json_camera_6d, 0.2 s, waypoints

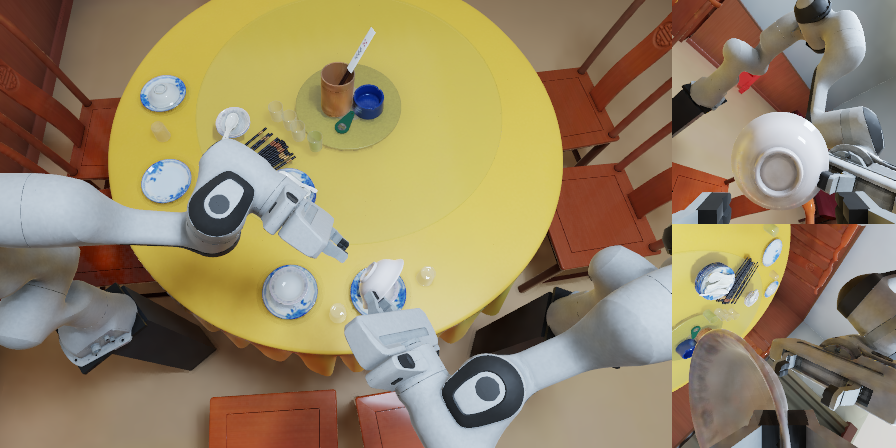R 68 129 745, -43 -78 46, -66 -8 -75, 4. L 11 46 772, 79 61 9, -5 22 -97, 58. Camera 1264, -1 -39 -92
{"right": {"position": [0.068, 0.129, 0.745], "rotation": [-0.619, 0.624, 0.478, -0.658, -0.079, -0.749], "gripper": 0.004}, "left": {"position": [0.011, 0.046, 0.772], "rotation": [0.612, -0.763, -0.206, -0.055, 0.219, -0.974], "gripper": 0.058}}

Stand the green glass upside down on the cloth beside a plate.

{"right": {"position": [0.068, 0.129, 0.745], "rotation": [-0.620, 0.623, 0.476, -0.656, -0.080, -0.750], "gripper": 0.000}, "left": {"position": [0.022, 0.059, 0.776], "rotation": [0.633, -0.744, -0.214, -0.074, 0.217, -0.973], "gripper": 0.060}}
